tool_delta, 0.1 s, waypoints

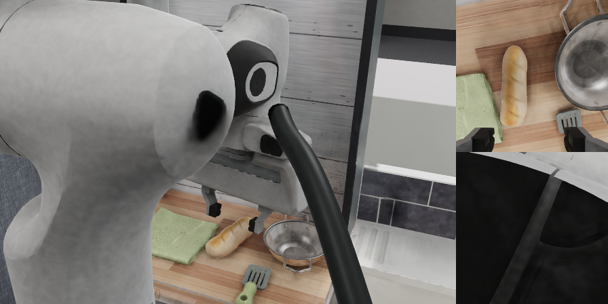R 9 394 597, -11 98 -16, 83 0 -56, 58. Camera 463, 0 44 90, 100 0 0

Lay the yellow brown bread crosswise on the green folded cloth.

R509488499501502504499
